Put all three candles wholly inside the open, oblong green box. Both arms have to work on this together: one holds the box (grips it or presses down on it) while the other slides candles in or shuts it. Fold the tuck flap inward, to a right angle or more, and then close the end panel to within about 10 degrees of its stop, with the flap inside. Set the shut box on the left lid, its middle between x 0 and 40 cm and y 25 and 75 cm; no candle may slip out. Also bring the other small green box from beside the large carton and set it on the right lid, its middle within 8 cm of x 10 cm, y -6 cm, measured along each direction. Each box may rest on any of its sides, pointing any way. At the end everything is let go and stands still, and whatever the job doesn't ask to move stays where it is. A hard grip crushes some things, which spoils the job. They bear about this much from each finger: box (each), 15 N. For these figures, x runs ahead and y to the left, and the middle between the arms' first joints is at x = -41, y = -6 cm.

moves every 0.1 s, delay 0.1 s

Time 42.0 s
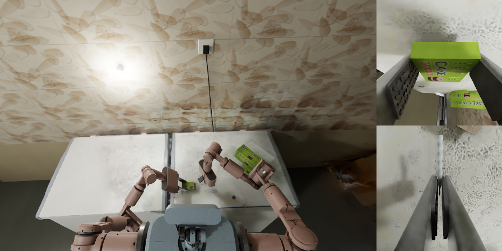C548 R526797390504600504461498592003e586731361 L492802387566575504493501600051e408774330

R486506496500527499500e478509491
R485509496500515500500
R483510497
R490506499
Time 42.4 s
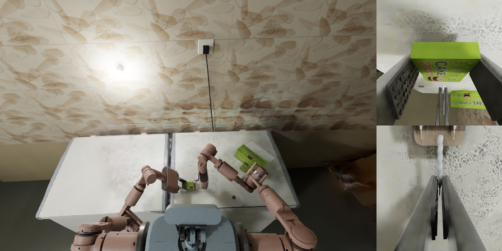C548 R521800389506600502493498600003e578734358 L492802387566575504493501600051e408774330

R496501499
hold
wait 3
R498502500
R497503499500501500500
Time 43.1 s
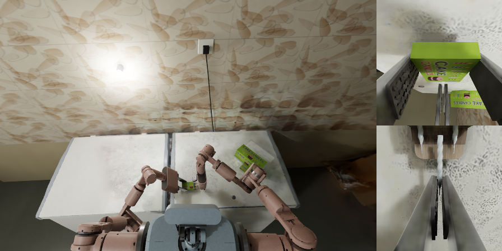C548 R519801389506600502493498600003e576734357 L492802387566575504493501600051e408774330

R493502499
R490501499
R486501499
R482501499
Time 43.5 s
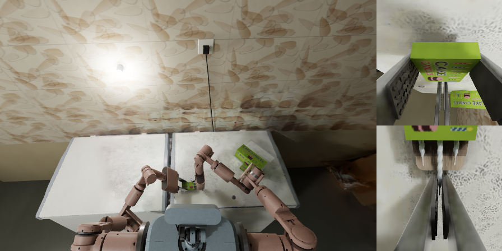C548 R516803388506600502493499600003e573734357 L492802387566575504493501600051e408774330

R483500498
R486499498
R492499499
R497500500
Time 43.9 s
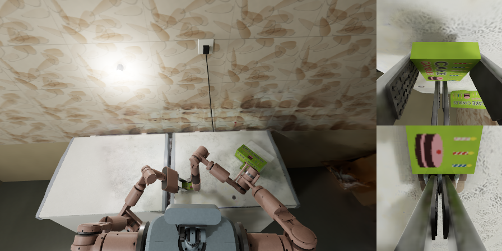C548 R510803387506600501494499600003e567732355 L492802387566575504493501600051e408774330

hold
hold
hold
R500500500500500500514
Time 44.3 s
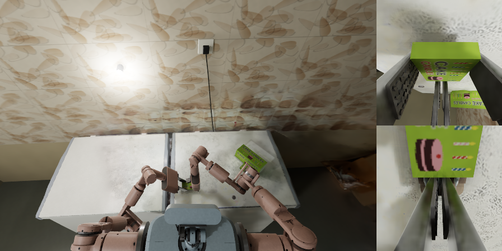C548 R510804387506600501494499600003e567732355 L492802387566575504493501600051e408774330

R500500500500500500507
hold
hold
hold
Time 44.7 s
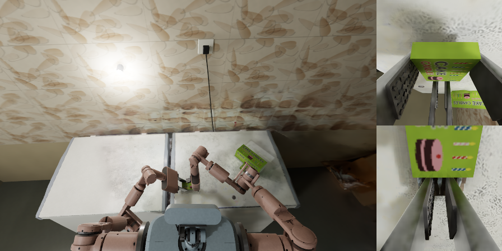C548 R510804387506600501494499600010e567732355 L492802387566575504493501600051e408774330

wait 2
R504494500500500501500
R507488500500500502500
R510483501499500508500 L501496500501500493500
R512481501498500513500 L501492500501500485500e481509483
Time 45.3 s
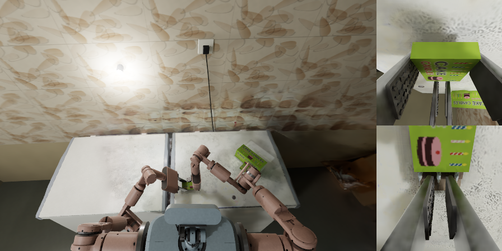C548 R510800388502600502493498600010e571733356 L493801387567574504494500600051e407774329

R514482503498500515500 L500493500500500481500e479511478
R513482503499500516500 L500494500501500481500
R514483503498501517495 L499495499500499481500
R514483502498501517495 L500495499500499480500
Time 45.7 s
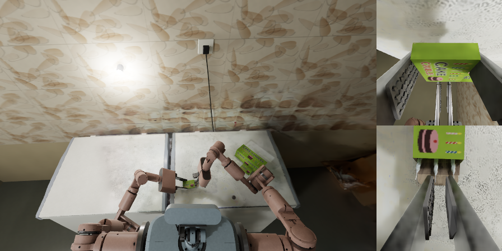C548 R515789388477597499492499600005e589739357 L494797387587549505495499600051e401778321

R508484502498501515496 L500494500500499481500
R502485501498500513500 L500491500499499482500
R497495500499500507500 L500495500499499490500
R493503500500500503500 L500500500499499497500
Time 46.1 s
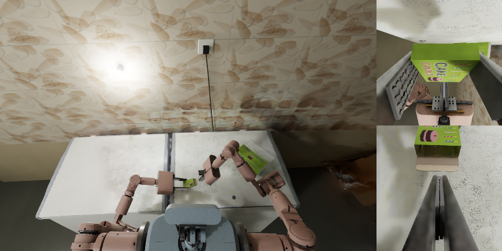C548 R516784389459591498493499600000e599744356 L494795387596529506494500600051e399780315

R495503499
R499501499500500500508
hold
hold
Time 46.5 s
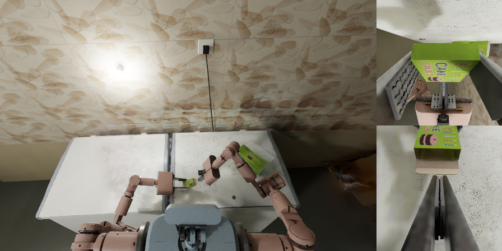C548 R515784389458591498493499600000e599745355 L494795387596528506494500600051e399781314

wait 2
R497500499499502501500
R494499497498503502500
R492499497
R491499499
R491500499
